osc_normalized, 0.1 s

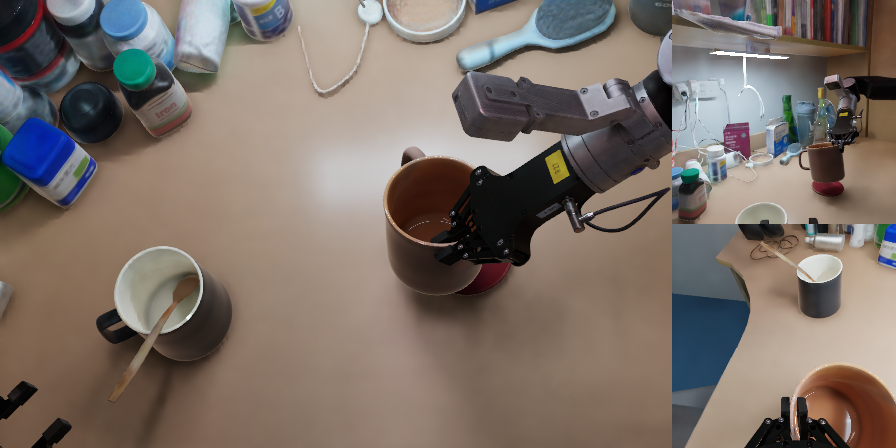R 374 -93 145, -6 85 -53, 98 -5 -20, 7. L 331 273 193, 52 -85 -4, -85 -52 0, 38. Camera 139 -44 884, 36 5 -93, -28 -95 -16

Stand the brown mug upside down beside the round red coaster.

[0.013, 0.033, 0.030, 0.064, 0.115, -0.044, 1.00, 0.024, -0.053, 0.017, -0.038, -0.036, -0.063, -0.07]
